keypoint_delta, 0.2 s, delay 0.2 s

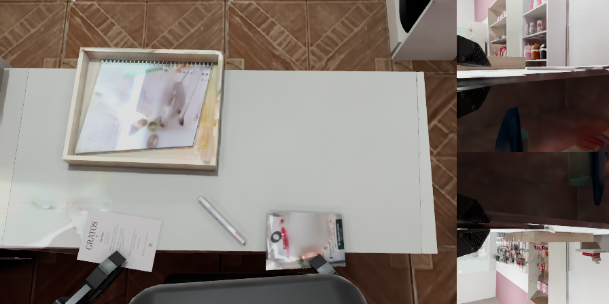R 145 849 6, -57 8 82, -5 -100 6, 8. L -240 858 11, 65 9 75, -6 100 -7, 26. Camera 860, -3 97 26, 100 3 0

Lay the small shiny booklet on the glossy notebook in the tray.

R451444544496481501498496498 L500500500500495501499504500
